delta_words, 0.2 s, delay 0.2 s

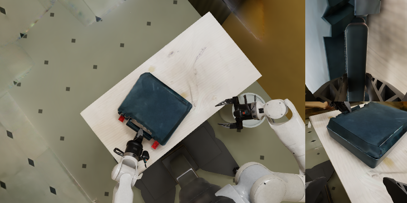R 312 1129 0, -78 62 -11, -14 0 99, 82. L -69 1210 -81, 20 71 68, -42 69 -59, 20. Camera 1272, 0 100 6, 100 0 0

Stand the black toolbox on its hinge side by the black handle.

R right 0 tipaway 0 open 1 L left 21 up 20 near 20 tipleft 2 close 20
